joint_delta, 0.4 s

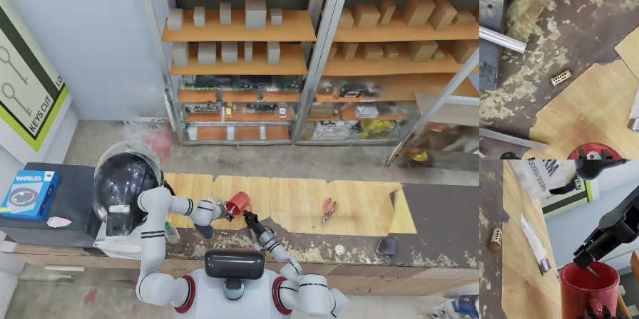R joints -3 109 -133 -81 -167 22 115, 393 -39 83, 79 61 -10, 28 -20 94, 10. L joints 80 70 1 100 105 32 -59, 385 36 95, 35 -25 -90, 69 72 7, 20. Camera -138 -9 1342, 55 0 -83, 2 -100 1

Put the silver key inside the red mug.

R500500500500500500500490 L498518499468474497526493
